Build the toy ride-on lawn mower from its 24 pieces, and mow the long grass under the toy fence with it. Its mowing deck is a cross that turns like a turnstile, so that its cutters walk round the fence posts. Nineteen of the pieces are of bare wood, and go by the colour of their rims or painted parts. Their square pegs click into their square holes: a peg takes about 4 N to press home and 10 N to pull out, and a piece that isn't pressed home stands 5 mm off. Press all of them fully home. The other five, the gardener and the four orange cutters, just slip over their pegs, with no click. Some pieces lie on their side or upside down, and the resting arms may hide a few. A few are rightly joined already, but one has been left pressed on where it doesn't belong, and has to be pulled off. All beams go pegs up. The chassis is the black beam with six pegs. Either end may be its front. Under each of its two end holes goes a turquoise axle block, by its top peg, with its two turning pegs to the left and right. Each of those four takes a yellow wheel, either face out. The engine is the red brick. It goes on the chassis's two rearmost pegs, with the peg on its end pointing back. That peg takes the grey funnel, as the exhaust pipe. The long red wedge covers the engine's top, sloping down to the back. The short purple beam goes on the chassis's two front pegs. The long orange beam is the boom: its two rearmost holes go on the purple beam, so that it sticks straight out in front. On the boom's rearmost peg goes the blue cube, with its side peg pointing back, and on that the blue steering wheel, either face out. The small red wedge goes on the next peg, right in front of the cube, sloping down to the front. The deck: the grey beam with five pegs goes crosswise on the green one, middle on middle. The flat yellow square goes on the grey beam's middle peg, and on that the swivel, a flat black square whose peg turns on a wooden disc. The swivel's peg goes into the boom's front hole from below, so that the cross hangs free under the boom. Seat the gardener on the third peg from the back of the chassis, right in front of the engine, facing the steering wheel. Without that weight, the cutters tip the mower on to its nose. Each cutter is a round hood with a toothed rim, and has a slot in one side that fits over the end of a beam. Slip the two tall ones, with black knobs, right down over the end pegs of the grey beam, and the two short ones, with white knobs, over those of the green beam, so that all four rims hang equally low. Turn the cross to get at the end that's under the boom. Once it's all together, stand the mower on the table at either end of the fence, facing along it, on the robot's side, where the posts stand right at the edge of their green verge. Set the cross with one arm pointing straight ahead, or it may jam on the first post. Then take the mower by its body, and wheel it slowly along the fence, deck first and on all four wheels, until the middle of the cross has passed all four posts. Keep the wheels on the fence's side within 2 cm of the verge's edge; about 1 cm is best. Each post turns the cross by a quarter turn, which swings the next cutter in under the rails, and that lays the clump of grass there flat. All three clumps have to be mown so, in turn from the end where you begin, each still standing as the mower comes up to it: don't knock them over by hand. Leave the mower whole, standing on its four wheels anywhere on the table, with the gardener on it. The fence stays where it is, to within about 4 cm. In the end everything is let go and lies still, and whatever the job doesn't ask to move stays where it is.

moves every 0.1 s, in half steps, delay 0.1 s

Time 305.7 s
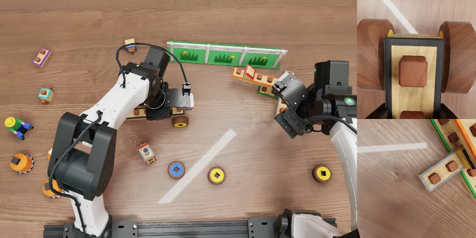C570 R573685323494593536574480564078 L492714333535594502506500400031

L478508497502502470490
L480504496502502480490
L482500496502502493490
L482500498502502499528
L480500498500500500528
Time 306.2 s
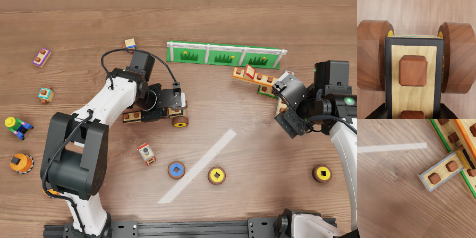C570 R573685323494593536574480564078 L491715332546589502505500400036

L481498500502500499521
L492486509
L498486505
L502486506
L503486503
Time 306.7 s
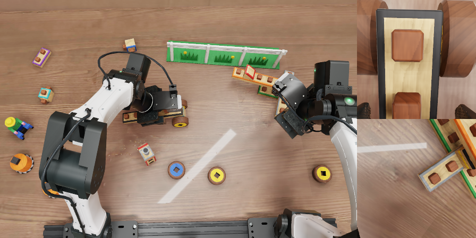C570 R573685323494593536574480564078 L488717332545589502505499400058

L503486503
L499468511505500496500
L494448519509498495500
L486434522511498496500
L486424526513500495500
